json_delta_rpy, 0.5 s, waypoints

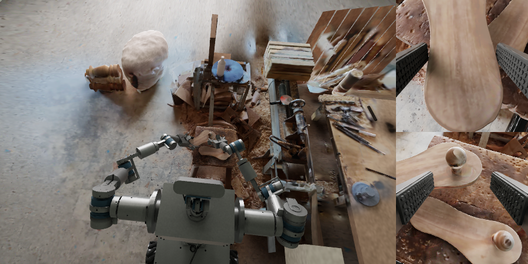R 630 -77 137, 60 22 -77, 34 -94 0, 69. L 617 60 66, 35 -53 -77, -83 -55 0, 80. Camera -127 -4 1559, 49 3 -87, 10 -99 2

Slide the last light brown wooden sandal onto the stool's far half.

{"right": {"position": {"x": 11.3, "y": 15.2, "z": 13.0}, "rotation": {"roll": 0.1, "pitch": -0.7, "yaw": 6.3}, "grip": 0.75}, "left": {"position": {"x": -0.4, "y": -2.1, "z": 1.5}, "rotation": {"roll": -0.2, "pitch": -0.2, "yaw": -0.2}, "grip": 0.41}}
